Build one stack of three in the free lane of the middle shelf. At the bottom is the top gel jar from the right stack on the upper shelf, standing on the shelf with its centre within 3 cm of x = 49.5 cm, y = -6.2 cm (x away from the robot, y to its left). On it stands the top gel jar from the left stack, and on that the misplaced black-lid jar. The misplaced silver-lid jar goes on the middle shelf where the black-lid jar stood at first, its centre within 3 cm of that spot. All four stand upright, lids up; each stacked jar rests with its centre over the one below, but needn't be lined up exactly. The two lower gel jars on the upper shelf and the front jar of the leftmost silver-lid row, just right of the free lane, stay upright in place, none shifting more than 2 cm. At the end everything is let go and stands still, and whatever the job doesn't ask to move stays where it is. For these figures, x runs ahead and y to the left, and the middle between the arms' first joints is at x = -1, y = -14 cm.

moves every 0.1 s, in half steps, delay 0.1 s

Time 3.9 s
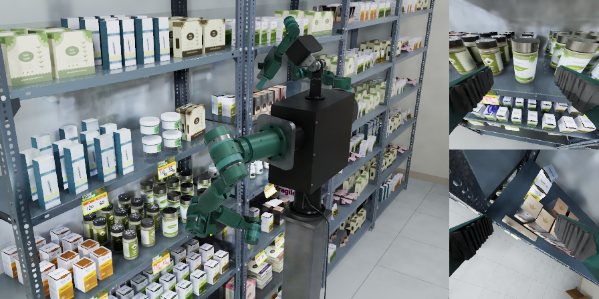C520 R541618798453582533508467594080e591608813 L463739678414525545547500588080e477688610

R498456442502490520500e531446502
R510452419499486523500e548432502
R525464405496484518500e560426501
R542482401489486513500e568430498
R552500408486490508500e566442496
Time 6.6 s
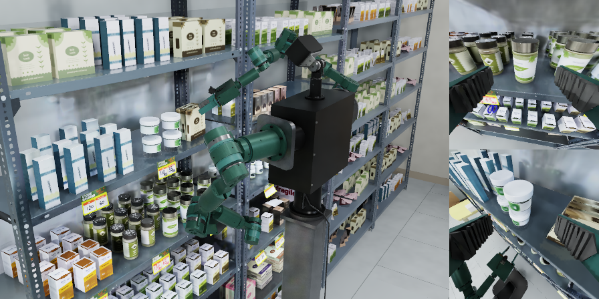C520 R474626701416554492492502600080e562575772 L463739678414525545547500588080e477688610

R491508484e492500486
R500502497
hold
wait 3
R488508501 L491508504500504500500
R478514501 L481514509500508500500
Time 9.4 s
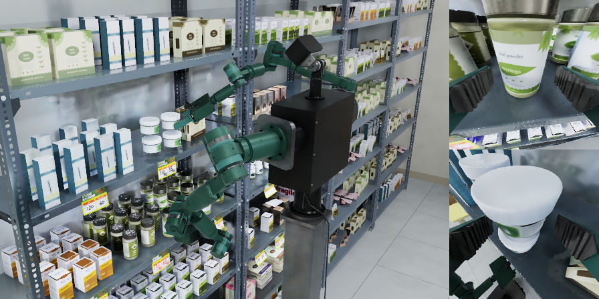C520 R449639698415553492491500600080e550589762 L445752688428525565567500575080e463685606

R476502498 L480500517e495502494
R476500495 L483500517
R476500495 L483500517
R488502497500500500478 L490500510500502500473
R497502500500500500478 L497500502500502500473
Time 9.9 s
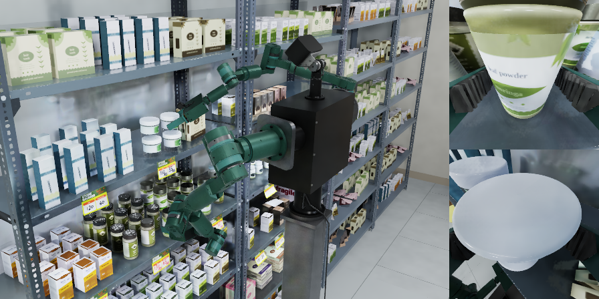C520 R443639697415553492491500600077e548591759 L440753692428525565567500574076e463684606

R500500500500500500484 L499500498500500500482
R500500500499500498485 L500500500500500500487
R500500500500500500485 L500500500500500500487
L500500500500500500487
R500490500 L500482500
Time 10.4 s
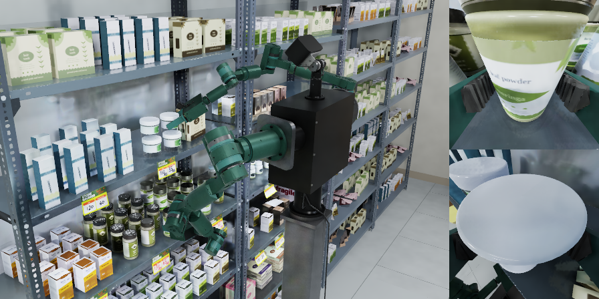C520 R442639697415553492491500600075e548591759 L440752693428524565567500574067e462684606

R502478499 L500464500
R506470498 L499452496
R508466497 L500448493500502500490
R519458491500498500490 L504448472500512500490
R527452490500496500490 L508446453501518502490
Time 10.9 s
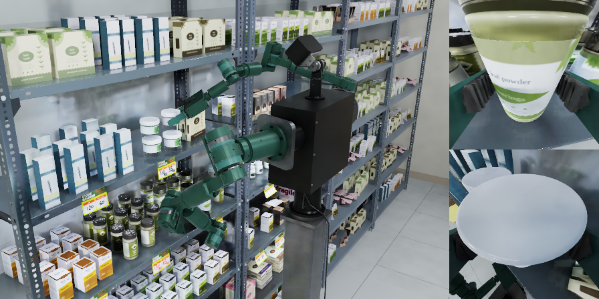C520 R444634696416554492491500600075e550588759 L441743691431526567569499572067e453679604

R540450483500494500490 L508448440501520502490
R551448478 L509450431500524500490
R554448476500494500490 L510450426500526500490
R555448477500494500490 L510448426501526502490
R555450477501494502490 L506452424500524503490
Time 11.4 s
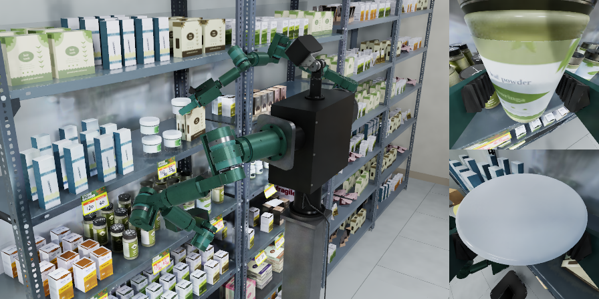C520 R457622691417554488486501599074e555578760 L445729674447525581584498555067e434669588

R554448476 L510450426501526502490
R551452478498496501490 L511452430500524500490
R548454480500494500490 L508458433498522501490
R538462485 L508464447501518502490
R531470485500496500490 L505470459501514502490
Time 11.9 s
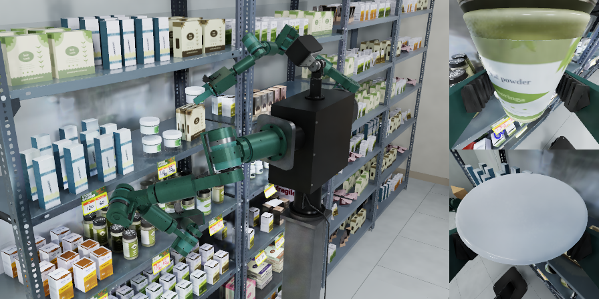C520 R470610685417554484481500598074e561570761 L449717655467525591594499535067e422657568

R515486494 L502486479500506500490e493484456
R502496499 L499496496e500500480
hold
hold
hold
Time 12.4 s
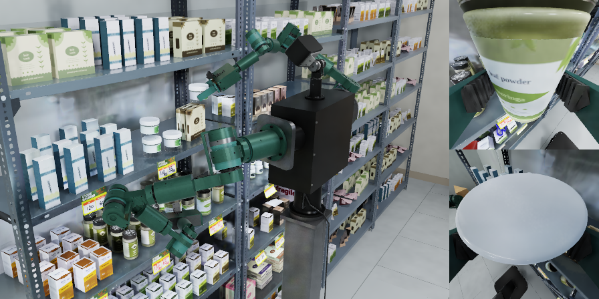C520 R473607684418554483480501598074e562569761 L449715651470525592595499531067e420654560

R497514502e494506499
R487556507502506496490e476528495
R479606508505510494490e455554486
R478652504507510490490e439582480
R486676498507510490490e434606474
R499684486506510491490e436622470
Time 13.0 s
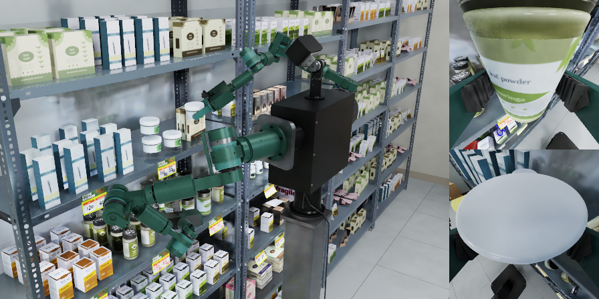C520 R469631686419558491487497599074e553581758 L449714651470525592595499531067e420654560

R513680471503506493490e444630464
R528664457498504497490e459630463
R538640450493504497490e472620461
R540610449492502499490e483604463
R534576455493500500490e492580471
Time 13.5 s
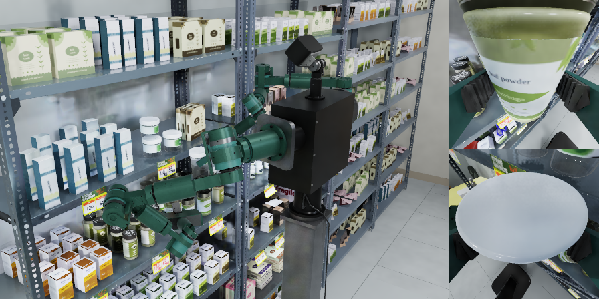C520 R474674676421561495493499600074e541613749 L449714651470525592595499531067e420654560

R522544472e497548482
R509516489e500516493
hold
hold
hold
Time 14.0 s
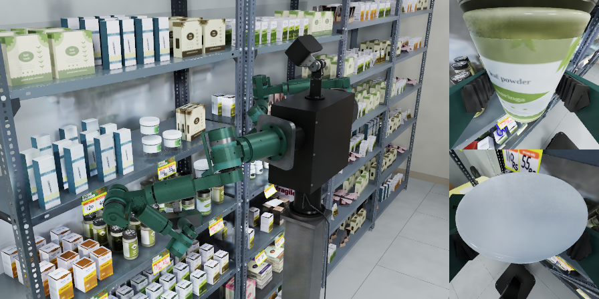C520 R478682671421561493493501600074e540623745 L449714651470525592595499531067e420654560

hold
R492506503498502501490e500508500
R476524508494508502490e500528497
R455550516492518503490e502552489
R443576527491524504490e506574481
R440602536491528504490e512592476
R446626549495530504490e520602470
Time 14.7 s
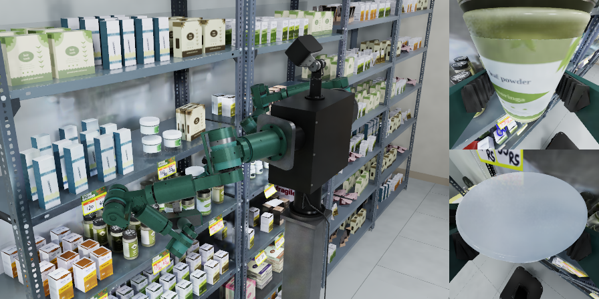C520 R467693676418558502508508599074e541635742 L449714651470525592595499531067e420654560

R462638557501528504490e529604464
R483646562505526504490e536602464
R502644558507522500490e539594462
R518632551510516500490e541582465
R526612543510510500490e539566469
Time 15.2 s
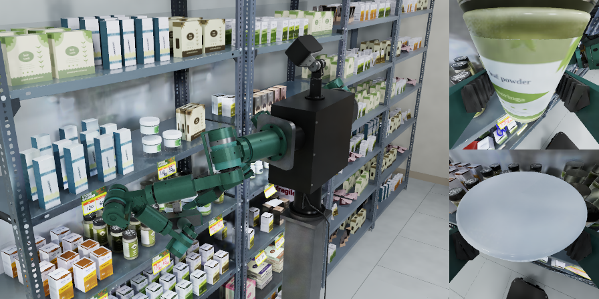C520 R461730693420555524531505595074e549660733 L449714651470525592595499531067e420654560

R528586532509506499490e532548476
R517550517506504498490e520528483
R508518504e507510493
hold
hold
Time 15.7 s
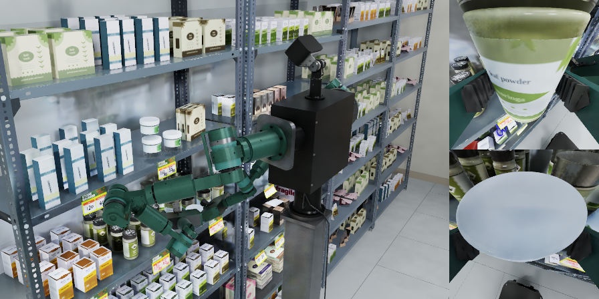C520 R466746699421554530536500593074e555670728 L449714651470525592595499531067e420654560

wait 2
R490506503500496500490
R478510504500492500490
R476510505500492500490
R476510505501494502490
R476512505500494500490e510514500
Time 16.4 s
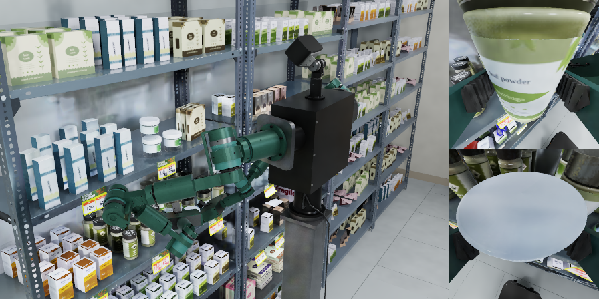C520 R461747698420554526531500595074e555670728 L449714651470525592595499531067e420654560

R475512503500492500490e510514503
R486510505
R487508502498496501490
R480510502498494501490
R476510505500492500490
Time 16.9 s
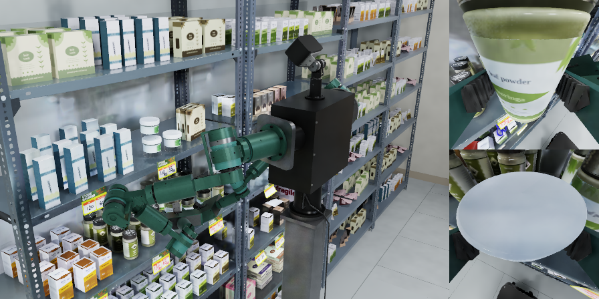C520 R456750700418553521525500597074e556671728 L449714651470525592595499531067e420654560

R485506503
R487510502e507508490
R482516503500496500490e509508481
R489516498
R493514500
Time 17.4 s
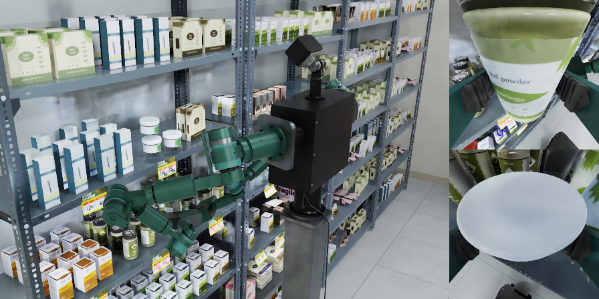C520 R451754701417553518521500598074e557671725 L449714651470525592595499531067e420654560

R497514500500498500490e504502482
R500508497500498500514e504506495
R501504502500500500507
hold
hold
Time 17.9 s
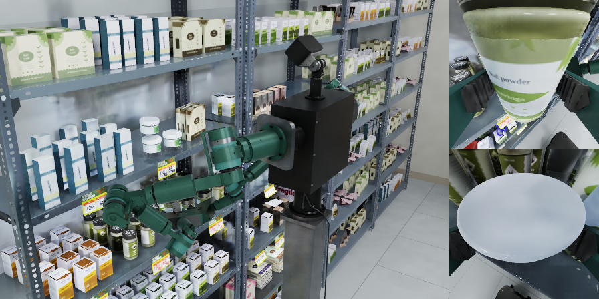C520 R450754700417553517520500598081e557671722 L449714651470525592595499531067e420654560

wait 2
R519488496
R537476493
R547472490
R551470495
R566458492
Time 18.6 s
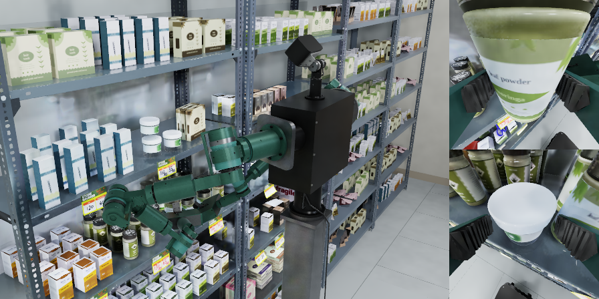C520 R458749699417552517520500598081e559675734 L449714651470525592595499531067e420654560

R581450488e523522560
R574432483500498500500e516512550
R560418481499496498500
R530406476500494500500
R504398472500492500500
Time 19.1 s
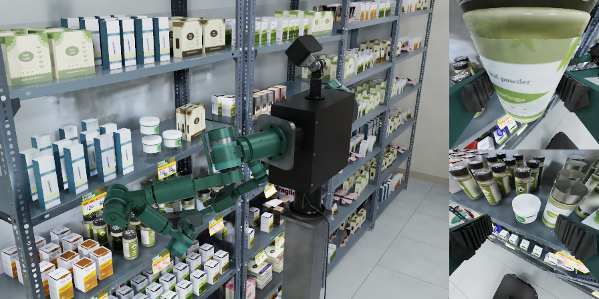C520 R475732693417553515518500598081e561676746 L449714651470525592595499531067e420654560

R492394471500490500500
R486392471500490500500
R486394471500490500500
R486394471498490501500
R486392471498490501500
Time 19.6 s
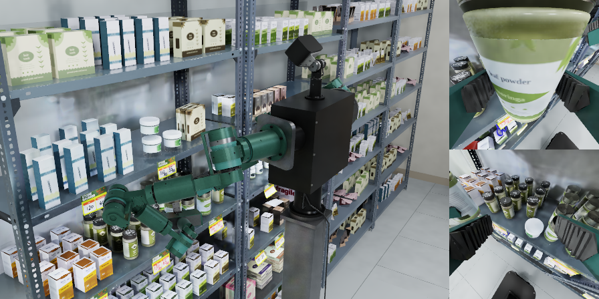C520 R473704686416554508509500600081e552663748 L449714651470525592595499531067e420654560

R486392471500490500500
R486394471500490500500
R486394471501490502500
R488390469501490502500
R488394469498490501500
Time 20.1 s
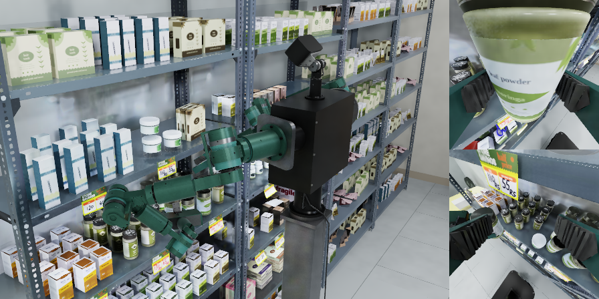C520 R469675678416554500500500600081e545647746 L449714651470525592595499531067e420654560

R482392471498490501500
R478394476500490500500
R459402491500494500500
R440410506500496500500
R427422518e495434504
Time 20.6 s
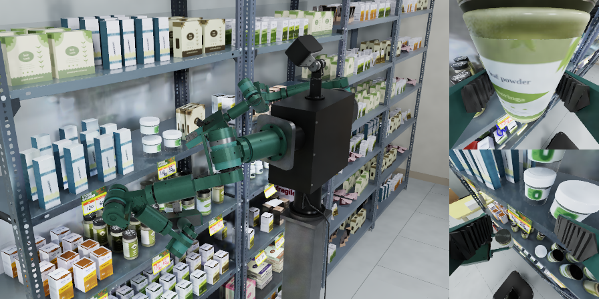C520 R462648673416554493491500600081e540630742 L449714651470525592595499531067e420654560

R420436529e498438504
R433448527
R450462519
R476480508
R496496501
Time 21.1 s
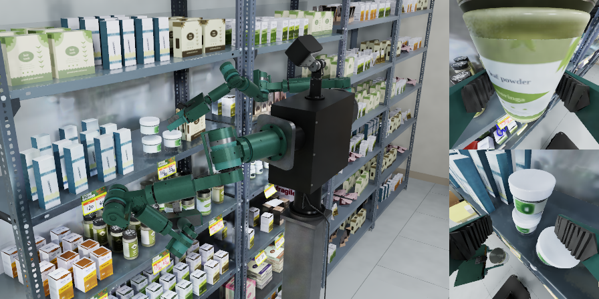C520 R445634679416554492491500600081e540619742 L449714651470525592595499531067e420654560

hold
hold
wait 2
R490506503
R479512505
R476514505
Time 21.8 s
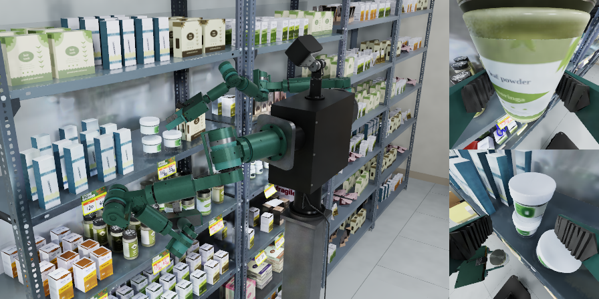C520 R443634679416553492491500600081e539618742 L449714651470525592595499531067e420654560

R484510505
R484508505
R478510504
R475512503
R482510503e500490500
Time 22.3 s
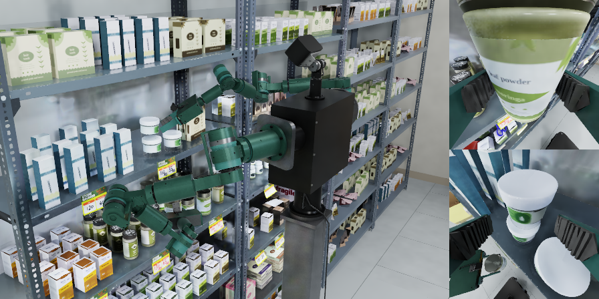C520 R437637681416553492491500600081e539619740 L449714651470525592595499531067e420654560

R483506500e500486497
R476506500
R478504501
R480502497
R478500496
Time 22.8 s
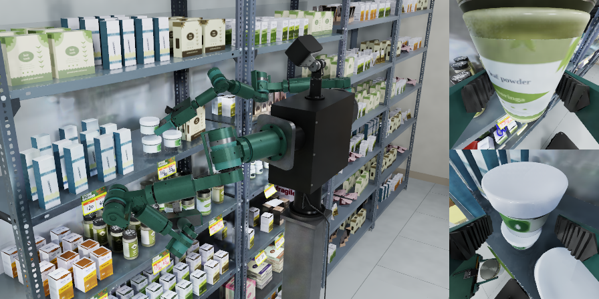C520 R432640681416554492491500600081e539618738 L449714651470525592595499531067e420654560

R475500496
R475498496
R476498495
R475500496
R486500498500500500477
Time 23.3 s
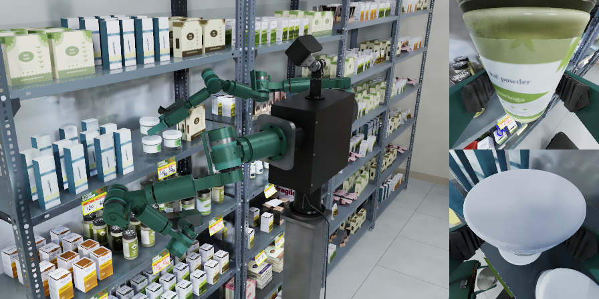C520 R425640680416554492491500600081e539616732 L449714651470525592595499531067e420654560

R498498497500500500477
R500500500500500500484
R500500500500500500484
R500500500500500500484
R502478499
R503458500
R523444491498498501490
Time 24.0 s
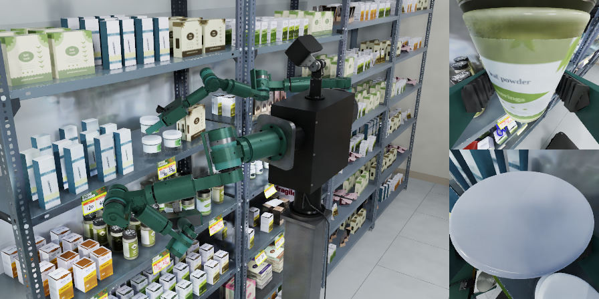C520 R425638680417555492491500600075e539614731 L449714651470525592595499531067e420654560

R541440482498496501490
R559440472501494502490e504462526
R571444468501494502490e506458525
R575448468500494500490
R577444464500492500490
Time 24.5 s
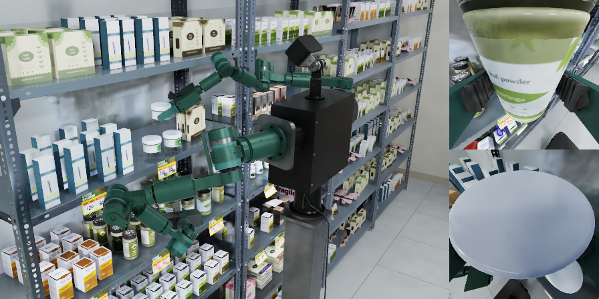C520 R439622673417554488486501599075e540605735 L449714651470525592595499531067e420654560

R576446465500492500490
R574446466500494500490
R557456473
R543466481501496502490
R522484489e506476505
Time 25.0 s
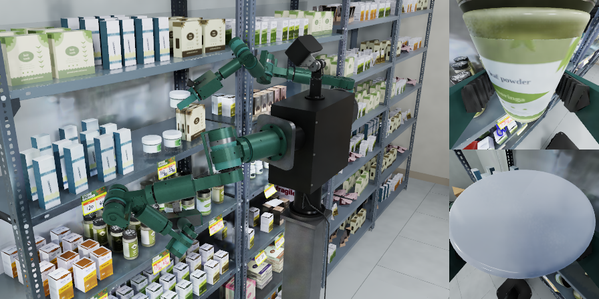C520 R457610664418554483481501598075e542598736 L449714651470525592595499531067e420654560

R503496498e505484504
hold
hold
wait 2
R498524504500504497490e496510498
R496590515504512492490e488542497
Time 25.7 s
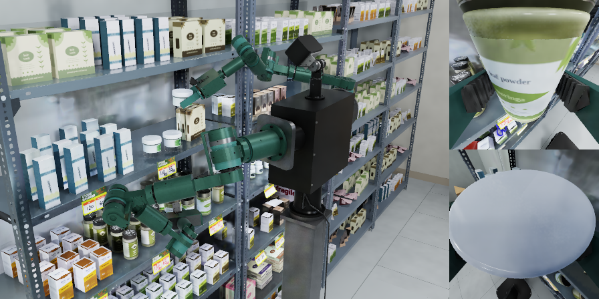C520 R458609664417554483480500598075e543597736 L449714651470525592595499531067e420654560

R499664526509518489490e482582496
R514718527513522488490e481614491
R537734520512520489490e488630487
R558720505508516494490e498632484
R570686494503512498490e506618481
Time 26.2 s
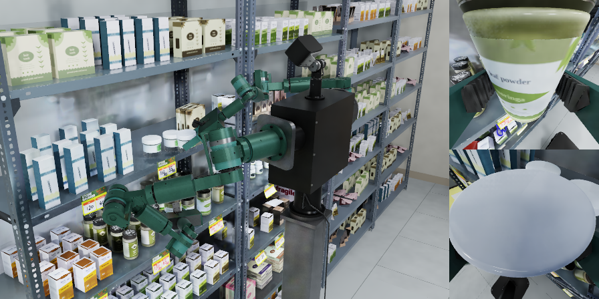C520 R463657670421561503498493600075e540619735 L449714651470525592595499531067e420654560

R567638486502506499490e511594482
R543580488e511558487
R518530494e504522495
R504506499
hold
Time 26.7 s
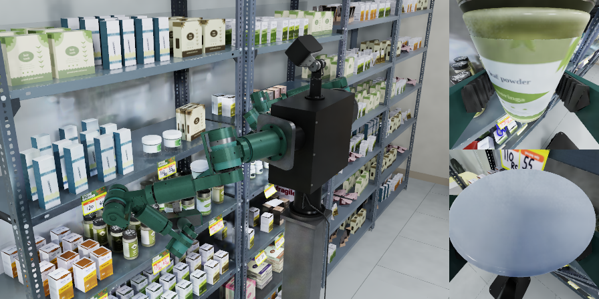C520 R474682668422562507502492600075e541638732 L449714651470525592595499531067e420654560

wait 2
R487520512498506501490e501508502
R458570541494516505490e507530513
R432628579491526509490e514554522
R429668611493526510490e520568528
R444672620495520511490e524570530
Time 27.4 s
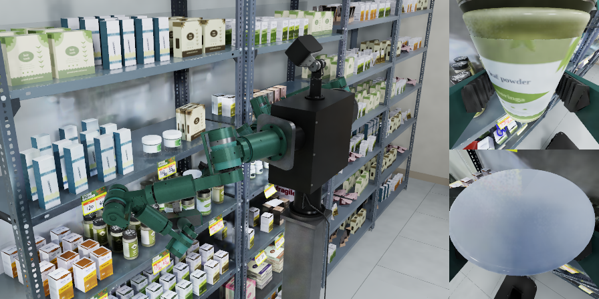C520 R464700679420558514516498599075e543644734 L449714651470525592595499531067e420654560

R466650609500514510490e524560522
R486596569502506506490e517538513
R497540527e506516505
R499506506
hold
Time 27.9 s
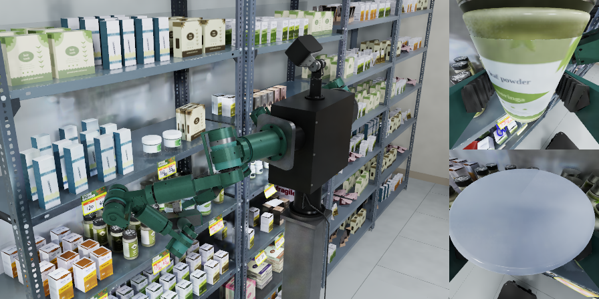C520 R458727699418553522525500597075e547656739 L449714651470525592595499531067e420654560

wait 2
R491506501
R481514504
R481514504
R482512503
R481514504e510522490
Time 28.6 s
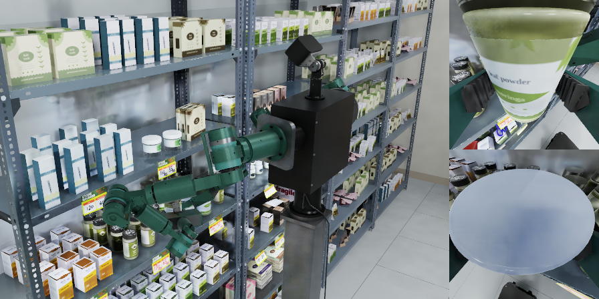C520 R454730700418553521525500597075e548657737 L449714651470525592595499531067e420654560

R481516504e512524489
R484520505
R484522502
R490514503
R499510498
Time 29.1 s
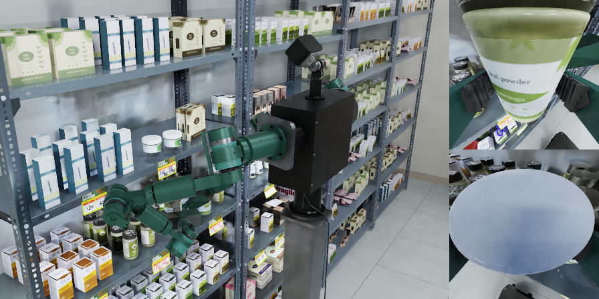C520 R449734701418553521525500597075e549661734 L449714651470525592595499531067e420654560

R500514500e511522495
R499510498500500500514e512520496
R501504502499502498506
hold
hold
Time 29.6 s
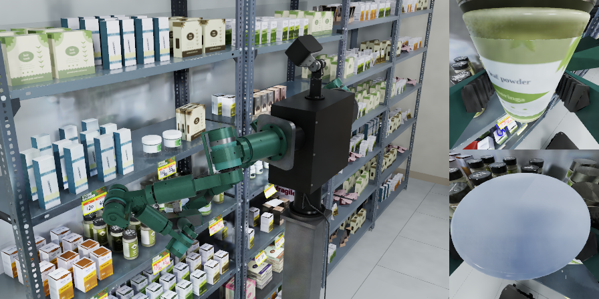C520 R449736700418553521525500597081e551663733 L449714651470525592595499531067e420654560

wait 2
R518488494
R537476490
R545472494
R549468492
R565458485e507510534
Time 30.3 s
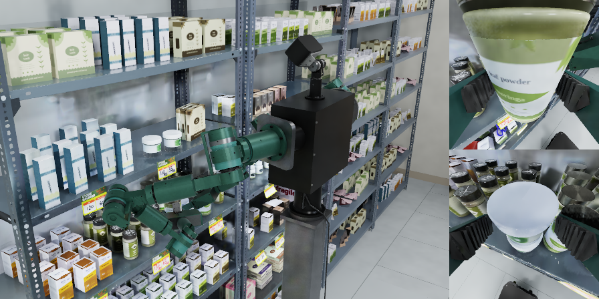C520 R457730698418553521525500597081e551663738 L449714651470525592595499531067e420654560

R579448482e509510533
R567456486
R553468488
R527482493
R504496499
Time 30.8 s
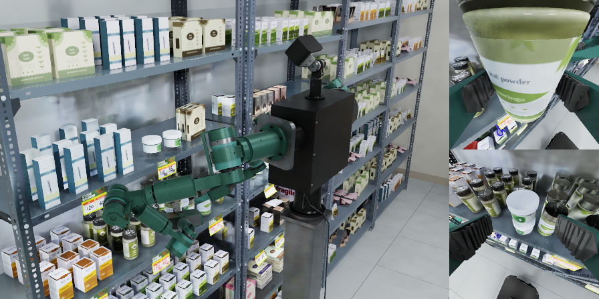C520 R473720694418553521525500597081e552664744 L449714651470525592595499531067e420654560

hold
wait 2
R501498514498506501500e504506502
R503494552498522504500e515524504
R511492603498544504500e528544504
R531496645498562504500e540556503
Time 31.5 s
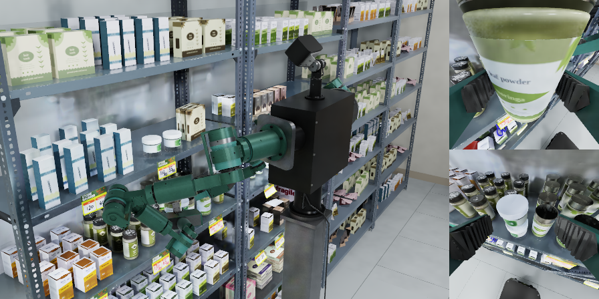C520 R473718703420552531537501593081e554667744 L449714651470525592595499531067e420654560

R560506674500576503500e548562505
R586512677501578502500e551560502
R604518660503572498500e549554506
R603518628504562495500e541542502
R568510574503538498500e526524501
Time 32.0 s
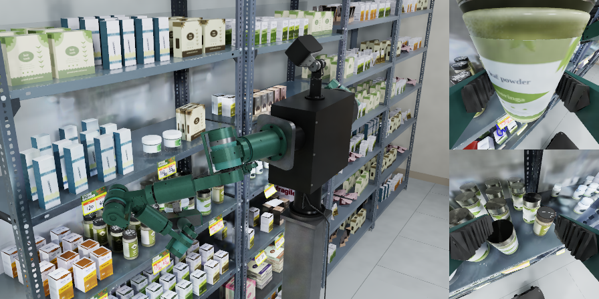C520 R493720745456550575586501550081e565681745 L449714651470525592595499531067e420654560

R527506527502514499500e511510502
R504502505
hold
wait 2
R496508508
R492514516
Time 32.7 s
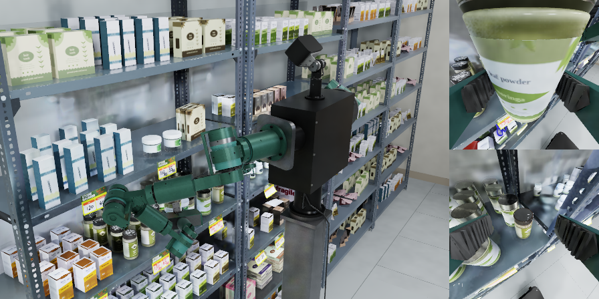C520 R499721752466550580592500540081e568684746 L449714651470525592595499531067e420654560

R490516520500502500500
R493512515
R495512514500502500492
R491514519500502500492
R490516520500502500495
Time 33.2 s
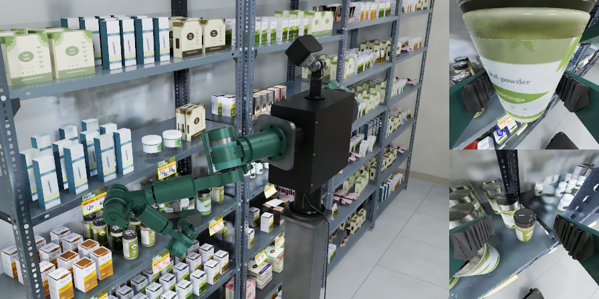C520 R497724756466549580592500539076e569684747 L449714651470525592595499531067e420654560

R492514516
R493514515500502500495
R491516519
R490516520
R493512515
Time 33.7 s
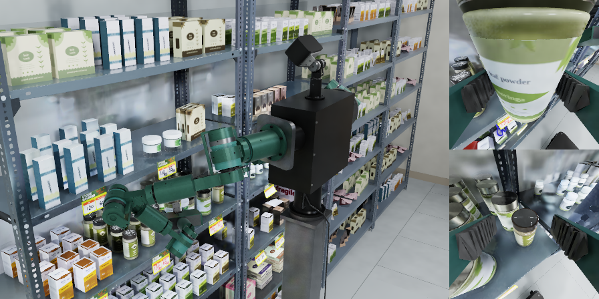C520 R495729761467549581593500538070e569684748 L449714651470525592595499531067e420654560

R495512514
R493516517
R493514515
R495514514
R493516515
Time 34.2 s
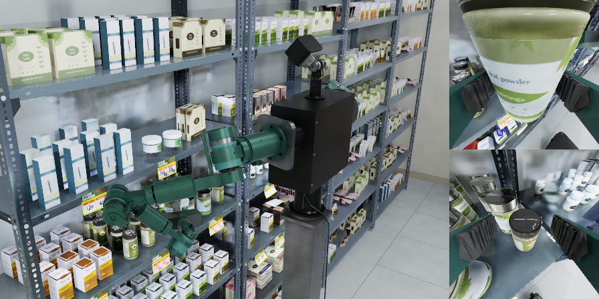C520 R493732765467549581593500538070e569684749 L449714651470525592595499531067e420654560

R493518517
R493516517
R495516516
R495516516
R497508510500502500474
